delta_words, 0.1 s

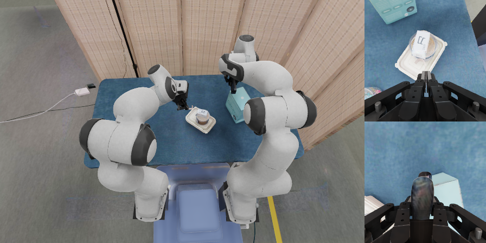R 286 949 786, 0 100 1, 100 0 3, 22. L 0 954 621, 44 90 -4, -11 0 -99, 2. Camera 1179, -2 88 48, 100 2 0

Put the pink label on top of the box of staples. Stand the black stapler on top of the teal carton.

R right 45 down 14 near 44 ccw 14 close 22 L right 62 down 1 near 2 cw 9 tipleft 1 close 2
